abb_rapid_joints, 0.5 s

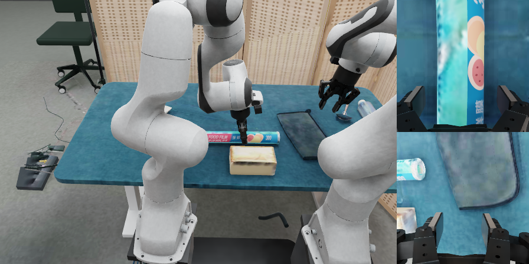R joints 21 -23 -29 -154 1 132 -52, 387 -265 217, 0 20 -98, 0 -98 -20, 40. L joints -21 18 -9 -145 -32 169 41, 413 18 36, 4 -20 -98, -100 -9 -2, 72. Camera -572 82 821, 78 9 -62, 12 -99 0
T_ROB_R: MoveAbsJ [21.2,-23.0,-29.2,-153.6,1.1,132.0,-52.2], vmax, fine, tool0;
T_ROB_R: g_MoveTo 39.8;
T_ROB_L: MoveAbsJ [-20.8,17.5,-9.2,-145.4,-32.2,168.6,41.3], vmax, fine, tool0;
T_ROB_L: g_MoveTo 71.9;

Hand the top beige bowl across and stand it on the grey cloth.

T_ROB_R: MoveAbsJ [21.3,-23.0,-28.9,-153.8,1.3,132.3,-51.5], vmax, fine, tool0;
T_ROB_R: g_MoveTo 39.9;
T_ROB_L: MoveAbsJ [-22.3,3.9,-3.8,-147.3,-21.4,154.7,37.1], vmax, fine, tool0;
T_ROB_L: g_MoveTo 68.0;
